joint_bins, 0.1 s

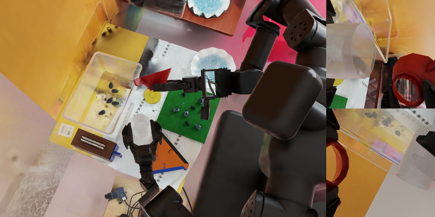R joints -30 -54 92 -126 91 62 29, 427 -105 214, 93 28 -23, 6 50 86, 73. L joints -7 30 -33 -87 20 -6 -34, 442 6 109, 45 -87 -21, -89 -46 0, 71. Camera 252 300 1317, 10 -29 -95, -95 -32 0

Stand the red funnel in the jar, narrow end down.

125 132 130 135 142 122 137 100 128 128 128 128 128 128 128 91
